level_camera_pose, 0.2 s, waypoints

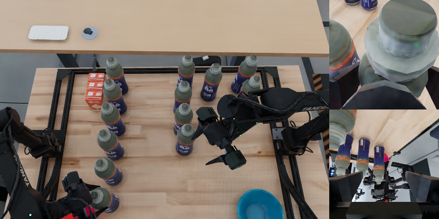R 98 728 211, -64 70 -32, 45 -1 -89, 79. L -211 839 90, 66 68 32, 44 0 -90, 64. Camera 1018, -1 91 42, 100 1 0
R525682303436570468545499411079 L447710272566568532544500410064

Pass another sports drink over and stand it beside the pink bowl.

R523686311427566482525501403080 L447710272566568532544500410023
